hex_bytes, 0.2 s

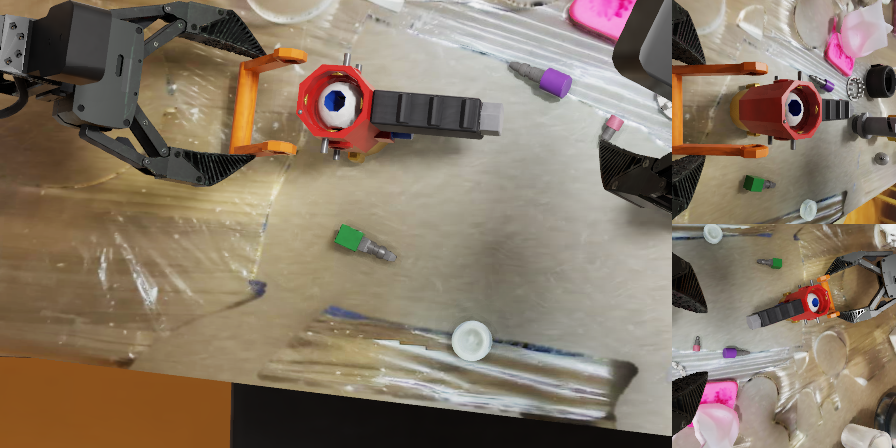R 4 726 137, -52 82 25, 43 0 90, 55. L -281 863 172, 71 70 -9, -13 0 -99, 78. Camera 901, -25 96 9, 97 25 0

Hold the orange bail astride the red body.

8008008008008008006B58198008298008008009D2
